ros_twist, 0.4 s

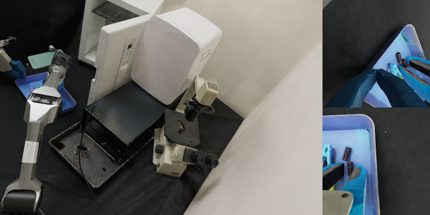R 401 167 13, 10 40 -91, 97 -24 0, 23. L 329 276 47, 46 -37 -81, 53 -61 59, 0. Camera -109 -565 900, 71 23 -67, 57 -75 35

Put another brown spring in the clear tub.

right_twist: {linear: {x: -0.002, y: 0.003, z: 0.003}, angular: {x: -0.01, y: 0.00, z: 0.01}}
right_gripper: {position: 0.000}
left_twist: {linear: {x: 0.001, y: -0.001, z: 0.000}, angular: {x: 0.00, y: 0.00, z: 0.00}}
left_gripper: {position: 0.000}
